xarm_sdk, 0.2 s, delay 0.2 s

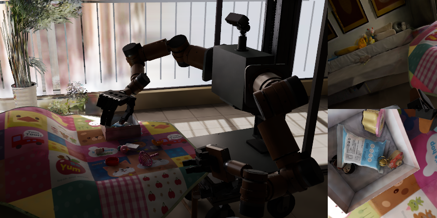R 575 -153 116, 14 21 -97, -94 -28 -19, 90, tips -93 -64 157, -132 -159 153, -107 -178 151, -37 -90 42, -19 -109 34. L 429 512 100, 91 2 -40, 16 -94 31, 151, tips -95 46 167, -184 208 114, -159 232 111, -37 91 42, -19 109 34. Camera 942 1615 843, -32 -88 -34, -94 34 0
right.set_servo_cartesian([574.9, -153.3, 115.9, -168.6, 9.3, -71.6])
right.set_gripper_position(510)
right.move_thumb(-93.4, -64.4, 156.5)
right.move_index(-131.7, -158.6, 152.8)
right.move_middle(-106.8, -178.0, 150.7)
right.move_ring(-37.2, -90.2, 42.4)
right.move_little(-19.0, -108.9, 34.4)
left.set_servo_cartesian([429.2, 512.4, 100.4, 142.3, -59.3, 43.0])
left.set_gripper_position(850)
left.move_thumb(-94.7, 46.3, 166.9)
left.move_index(-183.7, 208.1, 114.4)
left.move_middle(-159.4, 231.5, 111.0)
left.move_ring(-37.1, 90.6, 42.4)
left.move_little(-18.9, 109.4, 34.0)

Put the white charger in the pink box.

right.set_servo_cartesian([568.7, -89.1, 95.4, -170.6, 4.1, -63.6])
right.set_gripper_position(507)
right.move_thumb(-93.4, -64.6, 156.4)
right.move_index(-131.8, -158.7, 152.8)
right.move_middle(-106.9, -178.1, 150.7)
right.move_ring(-37.1, -90.3, 43.0)
right.move_little(-19.1, -109.1, 34.6)
left.move_thumb(-94.3, 46.1, 167.0)
left.move_index(-183.7, 208.0, 114.5)
left.move_middle(-159.2, 231.3, 111.3)
left.move_ring(-37.4, 90.8, 41.8)
left.move_little(-19.0, 109.5, 33.8)
